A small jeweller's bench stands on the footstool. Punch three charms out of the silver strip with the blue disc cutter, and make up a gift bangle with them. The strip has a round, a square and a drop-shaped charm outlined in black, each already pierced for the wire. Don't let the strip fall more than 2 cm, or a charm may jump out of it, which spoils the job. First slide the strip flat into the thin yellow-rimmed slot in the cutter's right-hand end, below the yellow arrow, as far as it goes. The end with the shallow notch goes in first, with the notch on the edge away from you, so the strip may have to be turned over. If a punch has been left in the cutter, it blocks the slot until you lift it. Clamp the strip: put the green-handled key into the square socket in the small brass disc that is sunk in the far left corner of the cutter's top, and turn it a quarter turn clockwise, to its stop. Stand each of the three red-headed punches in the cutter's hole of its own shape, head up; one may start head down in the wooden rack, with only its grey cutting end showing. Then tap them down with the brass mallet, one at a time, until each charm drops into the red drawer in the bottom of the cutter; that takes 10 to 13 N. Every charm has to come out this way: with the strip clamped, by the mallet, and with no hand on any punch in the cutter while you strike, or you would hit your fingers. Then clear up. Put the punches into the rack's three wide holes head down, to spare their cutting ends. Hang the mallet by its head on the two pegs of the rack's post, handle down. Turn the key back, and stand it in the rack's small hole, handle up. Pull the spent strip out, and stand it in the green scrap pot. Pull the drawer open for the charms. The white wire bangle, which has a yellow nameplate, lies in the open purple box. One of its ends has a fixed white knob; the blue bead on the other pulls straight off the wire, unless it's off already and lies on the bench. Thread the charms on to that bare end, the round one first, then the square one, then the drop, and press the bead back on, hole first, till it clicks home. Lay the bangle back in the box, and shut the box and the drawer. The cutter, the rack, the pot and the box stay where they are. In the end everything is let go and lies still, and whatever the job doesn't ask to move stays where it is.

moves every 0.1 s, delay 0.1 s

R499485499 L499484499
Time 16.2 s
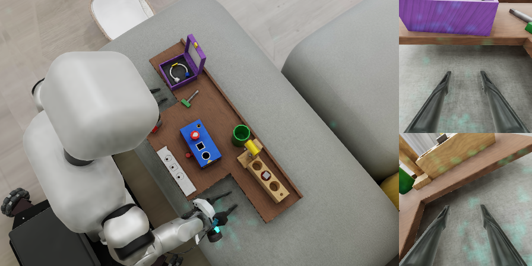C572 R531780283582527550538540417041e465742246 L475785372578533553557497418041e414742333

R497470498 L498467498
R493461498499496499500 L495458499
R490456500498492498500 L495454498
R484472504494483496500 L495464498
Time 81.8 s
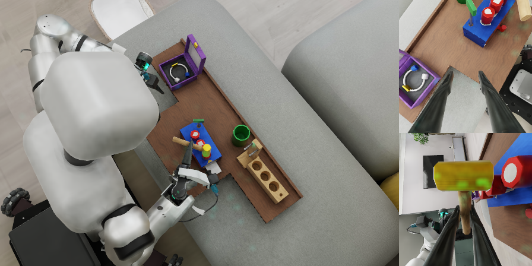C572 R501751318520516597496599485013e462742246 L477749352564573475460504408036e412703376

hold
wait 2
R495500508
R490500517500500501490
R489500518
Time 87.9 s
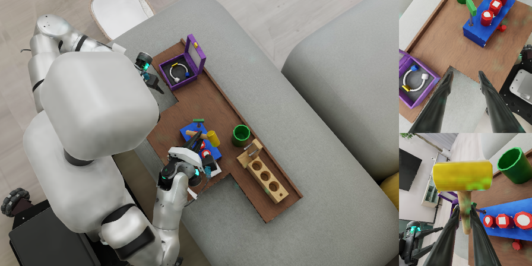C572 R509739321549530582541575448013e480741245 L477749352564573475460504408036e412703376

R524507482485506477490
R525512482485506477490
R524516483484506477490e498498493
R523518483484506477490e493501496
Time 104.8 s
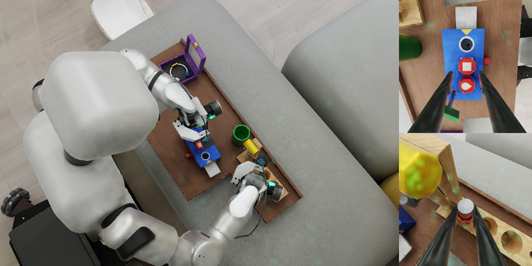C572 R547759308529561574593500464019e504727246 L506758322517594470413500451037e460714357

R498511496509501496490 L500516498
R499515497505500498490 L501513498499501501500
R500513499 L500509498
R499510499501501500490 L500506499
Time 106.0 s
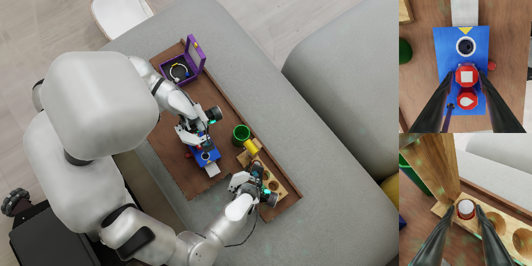C572 R546764306532549581593500463029e501730245 L506765321515594468412499453031e460717355

R497482489 L500500500500500500476
R498485491 L500500500500500500476
R499492495 L500500500500500500476
R500498498 Le502496501
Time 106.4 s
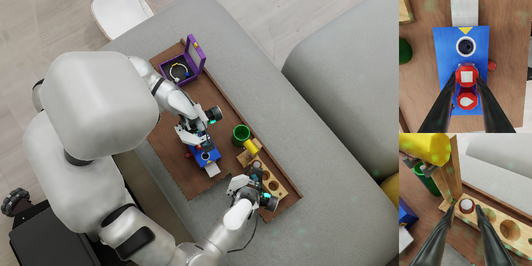C572 R545757303532549581593500463029e500728239 L506765321515594468412499453026e460717355

Le502496501
hold
hold
R493495499503498507511 L500495500
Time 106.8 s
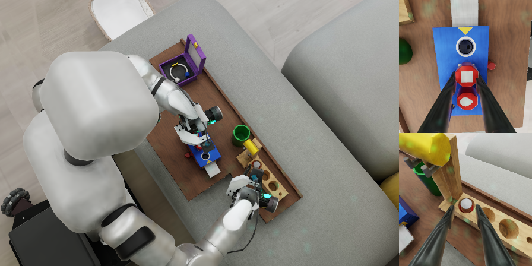C572 R545757302532549581593500463029e500728239 L506765321515594468412499453026e461716355

R485491499506497515511 L500489500
R479489498509496520506 L500484500
R475487498511494523500 L501481500
R475486497510494524500 L501477498495499494490
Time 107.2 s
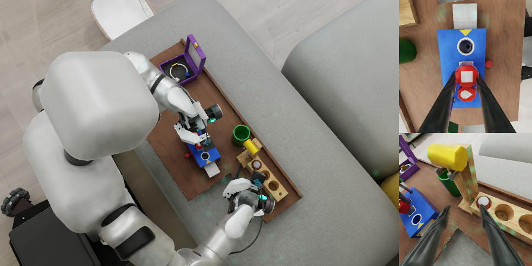C572 R537753302516545588591527470040e499727236 L506760321515594469412498453026e460714357

R475485498510494524500 L500474497490498488490
R475485498510494524500 L499481498486498482490
R475485497510495524500 L499488497483497479490
R475485497511495524500 L497491497482496480490
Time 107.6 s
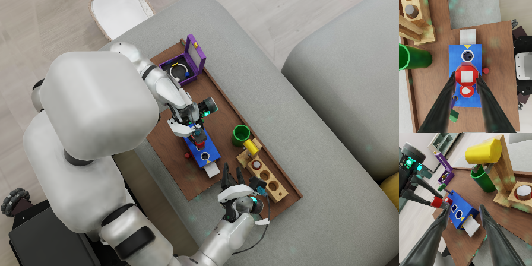C572 R526746301493532594576563485040e497726232 L506751319535582454414509450026e454714363

R475486498511494525500 L498490496481497479490
R475486498510494524500 L498490496481497479490
R475485497510494524500 L497490497482496479490
R477487500509495522500 L497490497482497479490
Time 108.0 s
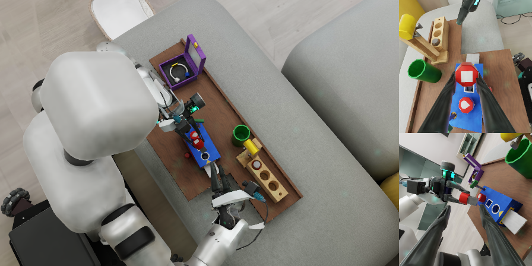C572 R515739300476509597547588503040e495725229 L505747317560550437421521442026e444720366

R480489503508496519500 L497490497482497480490
R486494507505497511500 L497491498482496480490
R493499510501499503500 L497491498481497479490
R498499507 L497490497481497479490
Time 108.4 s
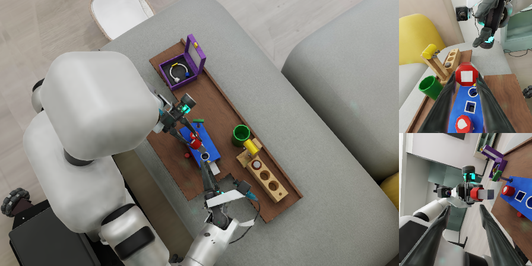C572 R509736302471495596526596513040e493727228 L503742315572508431432528432026e437726364

R499499502 L498490497482496480490
L498491497483497481490
L498491497484497482490
L499493498488497487490
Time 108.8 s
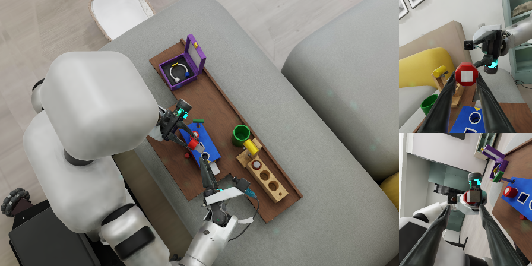C572 R508735303471495595526596513040e493727229 L502737314571468437444527422026e437732358

L499495499492498491490
L500497500496499495490
Le499503495
hold
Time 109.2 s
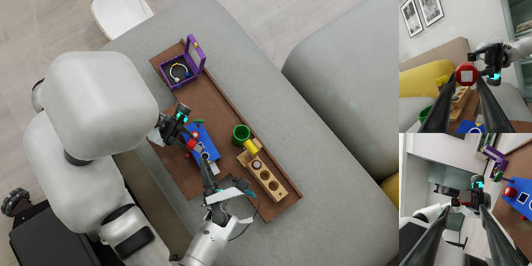C572 R508735303471495595526596513040e493727229 L501735313567454442448526419026e438735353

hold
hold
hold
R497499506
R495498512
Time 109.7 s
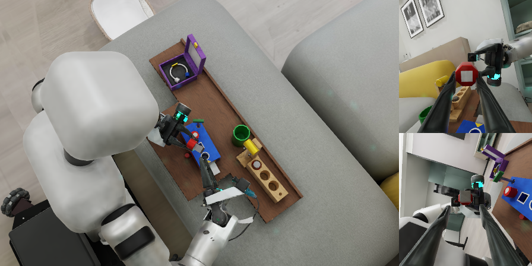C572 R508735304471495596526596513040e493728229 L501735314568454443448526418026e437735353

R495498514500500499500
R496499513
R497498510
R498498507
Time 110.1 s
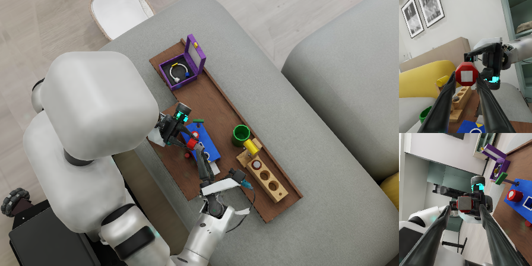C572 R506735309471496596527596513040e493730232 L502735314568454443448526418026e437735353

R499499503
hold
R500500500500500500460
R500500500500500500460
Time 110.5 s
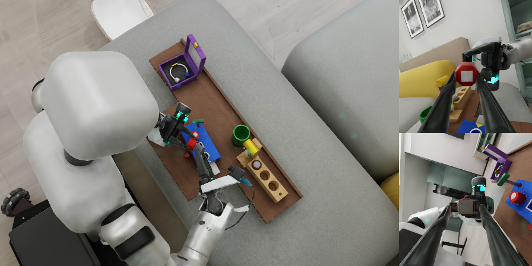C572 R506735310471495596527595513040e493730233 L502735314568454443448525418026e437735353

R500500500500500500475
R500500500500500500484
R500500500500500500484
R500500500500500500484
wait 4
L500500500500500500514
L500500500500500500513
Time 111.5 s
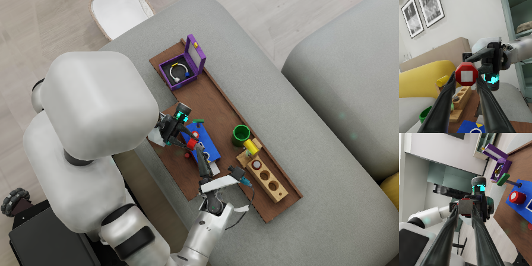C572 R506735310471495596527595513017e493730233 L502735314568454443448525418026e437735353

L500500500500500500510
hold
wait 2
L494504505
L488509510
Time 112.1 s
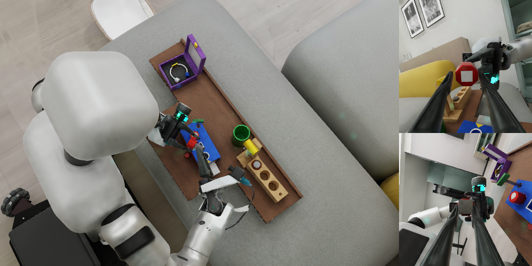C572 R506735310471495596527595513017e493730233 L501735314568453443448525418037e436735353

R501500497 L486515516501497507500
R502500494 L487519518502494515500
R508502491496503493490 L493517516503491521500
R513503488491505486490 L499515513503489524500
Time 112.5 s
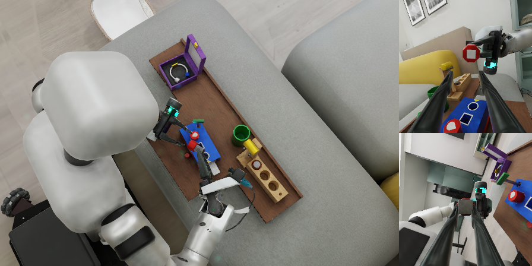C572 R506735309471497596529595511017e493729232 L497742320578466447450519415037e430734357

R518503486488506481490 L500514512503489524500
R520504485486507478490 L500514512503490525500
R522505486486507477490 L500514512503490525500
R524506487486507478490 L499514512504489525500
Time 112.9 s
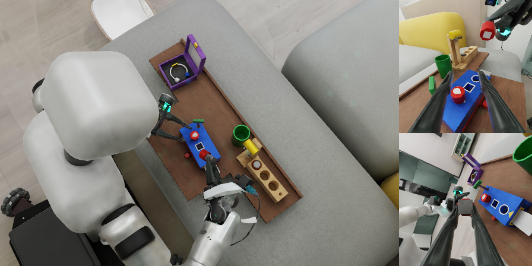C572 R514737303484522596556582490017e495723227 L497749325592502460460506408037e424732360

R528507489486508478490 L501515510503490523500
R530509491486507477490 L503515508503491520500
R535511494486507477490 L505510503502495510500
R539513496486508477490 L506507499
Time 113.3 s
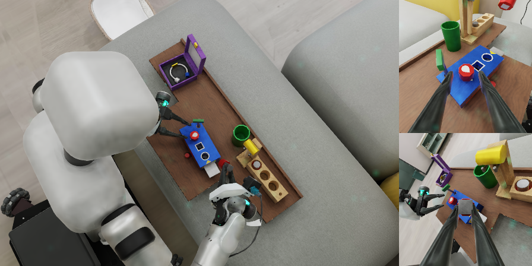C572 R526741299506545589578554468017e498720226 L498756330591534474473500404037e424731362

R542515499486508478490 L504505499
R543516501486507478490
R540515501487506480490
R537514501489506482490
